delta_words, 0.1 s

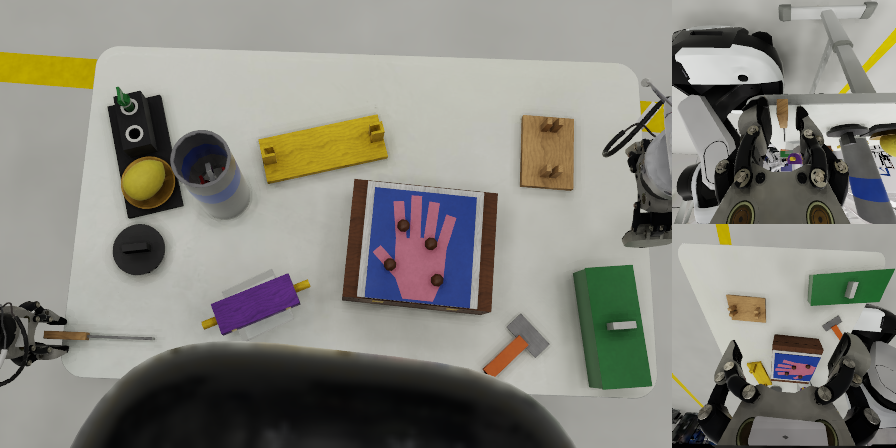R 409 850 212, 15 99 1, 2 0 -100, 123. L -460 1074 37, 34 94 -1, 4 0 100, 33. Camera 1092, 0 98 20, 100 0 0

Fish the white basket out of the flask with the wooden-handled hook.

R right 0 tipaway 0 L down 2 tipaway 0 close 33
